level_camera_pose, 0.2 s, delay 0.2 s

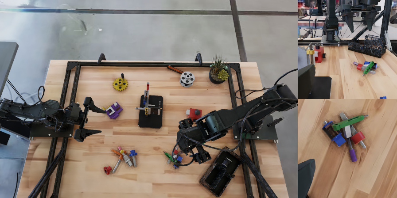R 156 863 174, -25 96 -9, -38 -1 92, 80. L -201 836 270, 99 1 -13, -13 -3 -99, 80. Camera 1030, 0 91 41, 100 0 0
R539716294475596491462499592080 L450709318599501487487497401080

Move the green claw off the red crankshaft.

R539717292479597491461500592080
